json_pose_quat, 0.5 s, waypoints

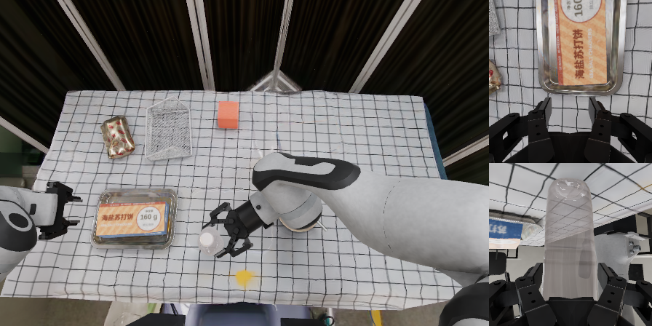R 307 57 111, -49 79 -37, -85 -53 1, 66. L 371 425 150, 18 -10 -98, -98 -2 -17, 46. Camera 246 -22 855, 37 0 -93, 3 -100 1
{"right": {"position": [0.307, 0.057, 0.111], "rotation": [0.269, -0.722, 0.404, 0.493], "gripper": 0.066}, "left": {"position": [0.371, 0.425, 0.150], "rotation": [0.026, -0.708, 0.699, -0.099], "gripper": 0.046}}

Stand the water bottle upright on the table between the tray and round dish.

{"right": {"position": [0.320, 0.034, 0.128], "rotation": [0.271, -0.722, 0.405, 0.491], "gripper": 0.085}, "left": {"rotation": [0.025, -0.707, 0.699, -0.099]}}
